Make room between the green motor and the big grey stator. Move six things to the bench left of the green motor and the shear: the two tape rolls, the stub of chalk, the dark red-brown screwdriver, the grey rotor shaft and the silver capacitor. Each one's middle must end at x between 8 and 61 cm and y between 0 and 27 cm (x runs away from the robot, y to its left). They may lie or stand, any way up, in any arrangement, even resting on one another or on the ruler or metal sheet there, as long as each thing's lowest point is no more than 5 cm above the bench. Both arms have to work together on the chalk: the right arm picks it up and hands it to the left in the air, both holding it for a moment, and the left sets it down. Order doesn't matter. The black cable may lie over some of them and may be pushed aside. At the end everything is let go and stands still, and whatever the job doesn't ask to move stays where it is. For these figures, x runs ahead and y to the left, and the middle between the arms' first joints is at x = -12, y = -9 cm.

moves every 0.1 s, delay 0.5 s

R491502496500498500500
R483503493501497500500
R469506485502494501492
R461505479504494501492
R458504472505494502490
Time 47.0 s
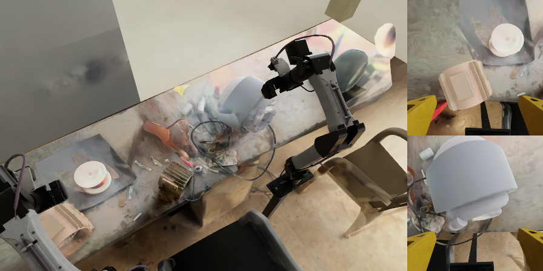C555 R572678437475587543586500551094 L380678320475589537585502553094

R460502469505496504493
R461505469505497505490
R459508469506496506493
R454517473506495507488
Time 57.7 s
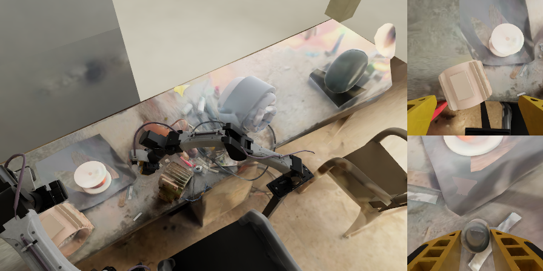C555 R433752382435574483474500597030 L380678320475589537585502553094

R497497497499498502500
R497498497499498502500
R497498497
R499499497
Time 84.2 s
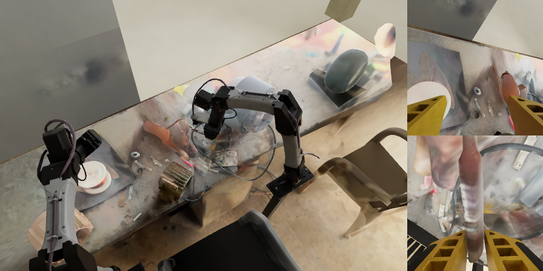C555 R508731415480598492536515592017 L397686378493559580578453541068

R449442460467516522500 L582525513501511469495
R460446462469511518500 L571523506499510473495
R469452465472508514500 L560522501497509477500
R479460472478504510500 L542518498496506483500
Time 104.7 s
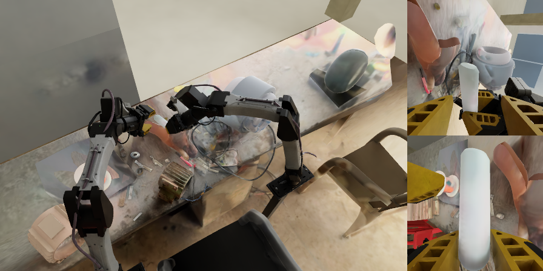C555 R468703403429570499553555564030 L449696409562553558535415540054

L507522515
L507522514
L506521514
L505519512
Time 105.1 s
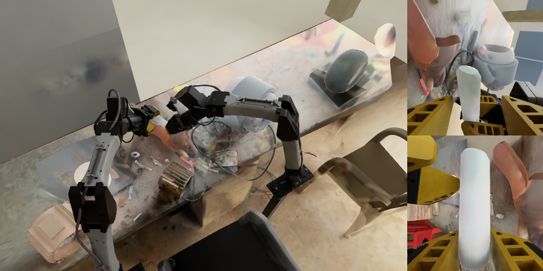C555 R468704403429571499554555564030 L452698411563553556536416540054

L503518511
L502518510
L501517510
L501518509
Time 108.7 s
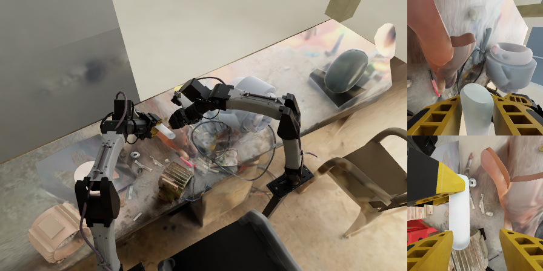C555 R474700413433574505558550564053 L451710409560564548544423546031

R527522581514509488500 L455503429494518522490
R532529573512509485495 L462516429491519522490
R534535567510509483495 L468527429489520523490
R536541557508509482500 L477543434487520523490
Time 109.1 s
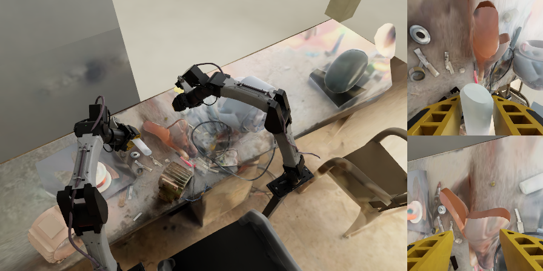C555 R477707440443579524571534561053 L430709392549579537562438549030

R537543550506509481500 L482554438486518524490
R539545542505509480500 L485560442487516524490
R538545538504508481500 L488560443487515524490
R535539531503507483500 L490548448489513521490
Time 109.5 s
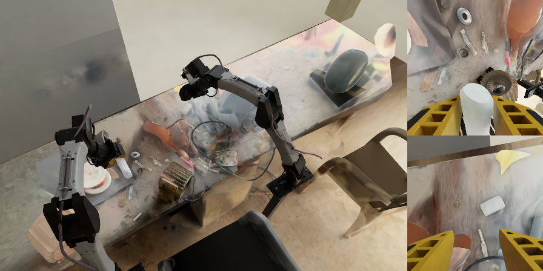C555 R484716464456582538581517557050 L419711371539590520579456542030

R532531526503507485500 L489536454491510519490
R525520520503505489500 L488521465494507516490
R520512517503504492500 L489513473496505513490
R514505513503503495500 L490505482498503510490
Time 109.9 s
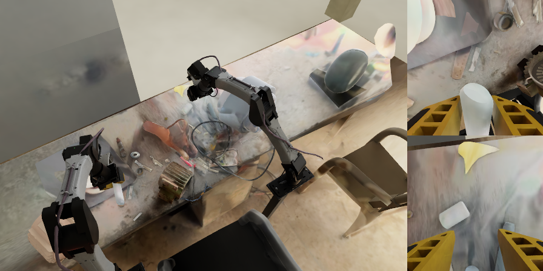C555 R494731477476587544586499550049 L416730355524597501592477531030

R511503511502503496500 L492501486499501507490
R510502509501502497500 L493499489500501506490
R509503508 L494498490500500505490
R509503507 L494498490500500505490
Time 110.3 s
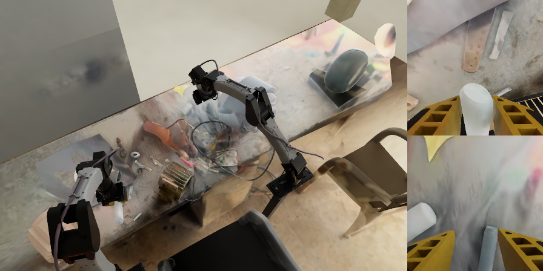C555 R502742483491589546587485546049 L416743343510599489598493521030

R509503507 L494498490500500505490
R508503506 L495498493500500504490
R505502504 L496500496
R501501502 L498501497
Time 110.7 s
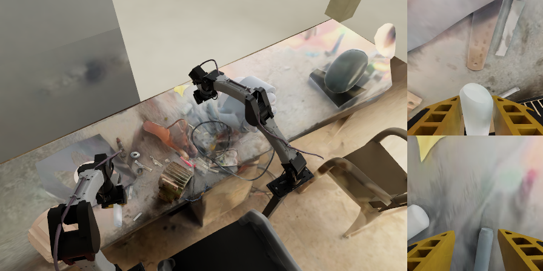C555 R502742484493588547587483546049 L415743342507599489598495520030

hold
hold
hold
hold
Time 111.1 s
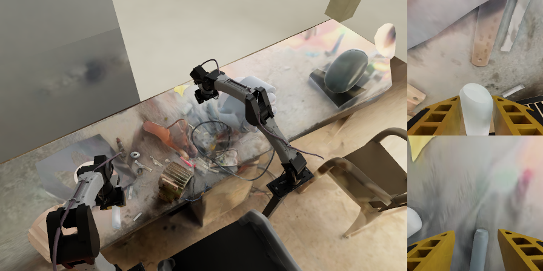C555 R505743486495588547588481544049 L414743340504599489598499519030

hold
hold
R502506496498499499500 L500505501
R505512493496499497500 L500510501
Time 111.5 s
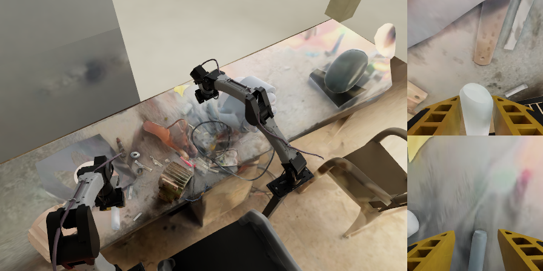C555 R505743486495588547588481544049 L414743339503599488598499519030

R507520490494498495500 L501518500
R509526488492498494500 L501523498
R508526488493499495500 L501522497497500499490
R507525488493499495500 L501521495495500499490
R507522489494499496500 L502520495495500499490
R506522489494499497500 L502519495496500499490
R505520490494499497500 L502516495496500499490
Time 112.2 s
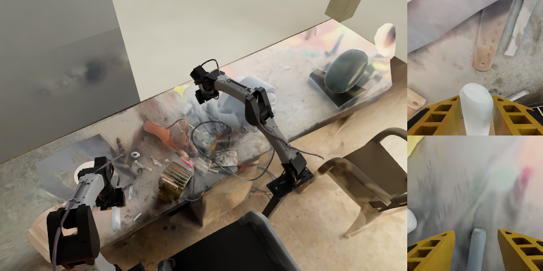C555 R506744485497589546587480545049 L413745341502600492598499519030

R504518490495499498500 L502515495495500499490
R504517490495500498500 L501514496496500499490
R504516490495500498500 L501514496496500499490
R503514491495500499500 L502512496496500499490
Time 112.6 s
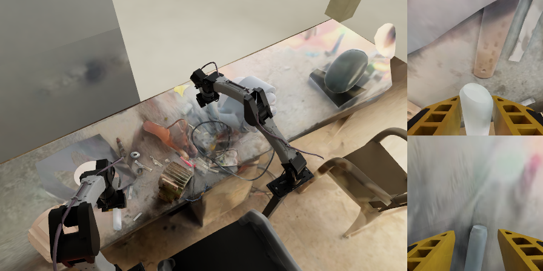C555 R507749483501591542586478546049 L413749341502600492598499519030

R503515491495500499500 L502511496495500499490
R503514491495500499500 L501510496496500499490
R503514491495500499500 L501510496496500499490
R503513491495500499500 L501509496496500499515
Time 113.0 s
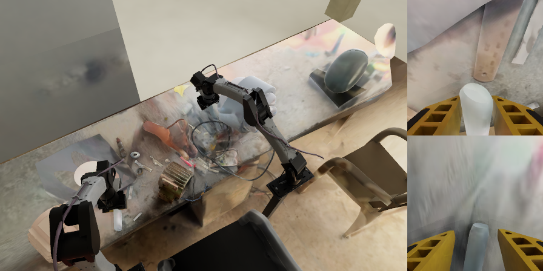C555 R509752482503592540585477547049 L413751340502600492598499519030

R503512491496500499500 L501509496496500499515
R502512492496500499500 L501507497497500499510
R502511492496500499500 L501504498
R500507494 L501502499
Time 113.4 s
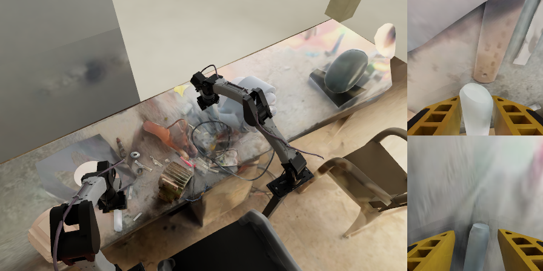C555 R509753482503592539585477547049 L413752340502600492598499519030

R500505495
R500504496
R500504496
R501504496
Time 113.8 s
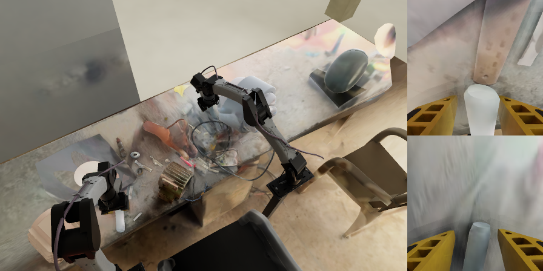C555 R509754481504592538585477547049 L413753340503599489598499519044

R501504497
R501504497
R501504497
R501504497
R501504497
R498503495
R496502493
R495503493499500500488
R492503493499500500488
R493503494499500500460
R493502496500500500463
R492501497501499500474
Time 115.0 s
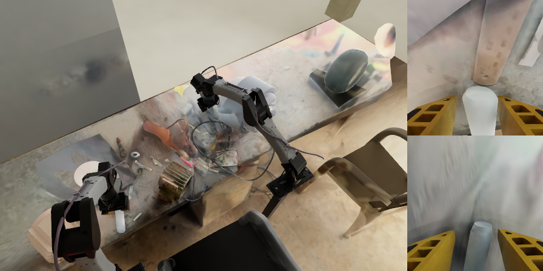C555 R509755481504593537585477547048 L413754339503599489598499519044

R493501498501499500477
R493501498501499500477
R493501498501499500477
R494501498
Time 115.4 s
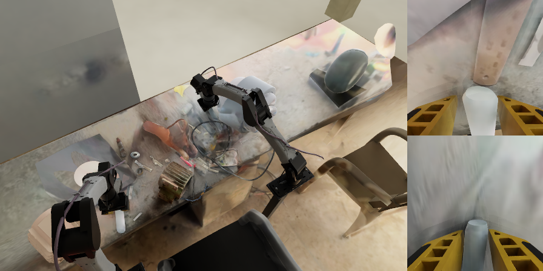C555 R509756479504593535585478547024 L413754339503599489598499519044

R494501498
R495501499
R496501500
R498501500
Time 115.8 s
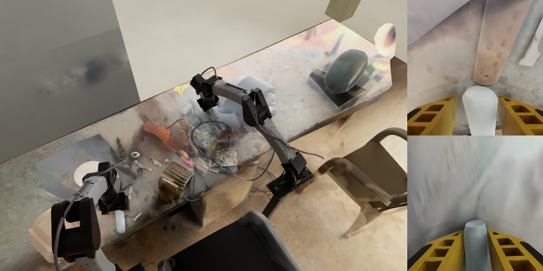C555 R509756479505593536585478547024 L413754339503599489598499519044

hold
hold
R496497503501500502490 L500496501
R494493505504500504490 L500492501
